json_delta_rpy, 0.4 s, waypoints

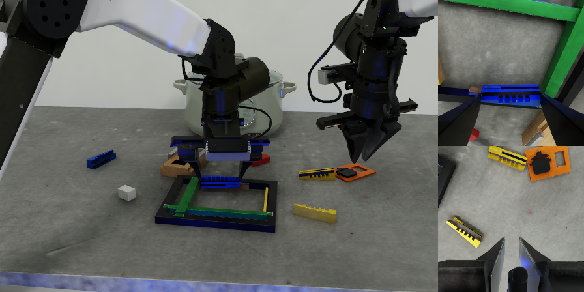R 317 -207 99, 25 1 -97, 38 -92 9, 16. L 361 23 33, 26 3 -97, -11 99 0, 67. Camera -338 -46 368, 93 9 -37, 10 -99 0

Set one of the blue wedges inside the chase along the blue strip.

{"right": {"position": {"x": 0.0, "y": 0.1, "z": 0.0}, "rotation": {"roll": 0.1, "pitch": 0.0, "yaw": 0.0}}, "left": {"position": {"x": 1.0, "y": -0.7, "z": -8.1}, "rotation": {"roll": -0.1, "pitch": -0.3, "yaw": -0.1}, "grip": 0.67}}
